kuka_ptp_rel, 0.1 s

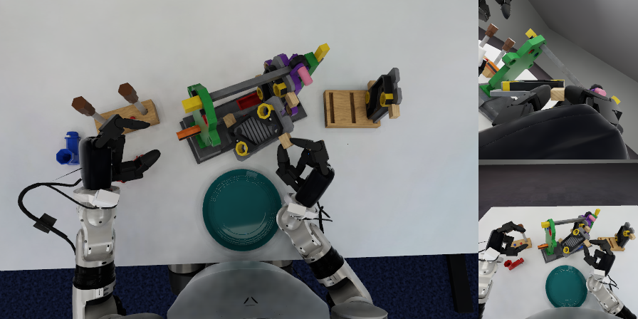R joints 7 -20 34 -17 -11 2 -68, 292 -85 155, 78 60 17, 39 -68 62, 17, tips -12 69 124, -12 95 121, -48 41 56. L joints 9 34 6 -22 -2 0 4, 296 164 188, 45 -84 -30, 75 16 65, 44, tips 11 50 125, 12 103 132, 47 35 55. Camera 155 15 692, 20 -1 -98, -3 -100 1

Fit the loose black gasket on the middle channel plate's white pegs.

R: PTP_REL {A1 -0.60, A2 0.36, A3 0.00, A4 0.66, A5 0.04, A6 0.07, A7 0.02}
R: GRIP(0.0)
L: GRIP(49.9)
